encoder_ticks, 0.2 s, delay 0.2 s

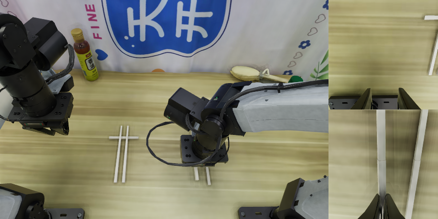R joints 54 83 45 -47 0 53, 139 -89 36, 5 5 -100, 2 -100 -5, 6. L joints -16 69 60 -81 0 -17, 170 231 145, 0 0 -100, 1 -100 0, 27. Camera -82 6 555, 60 -2 -80, -1 -100 2
2663,2995,2559,1509,2053,2650,6,1861,2831,2728,1130,2047,1859,27

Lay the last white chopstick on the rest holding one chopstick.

2670,3020,2532,1518,2070,2667,0,1861,2833,2729,1129,2048,1860,27
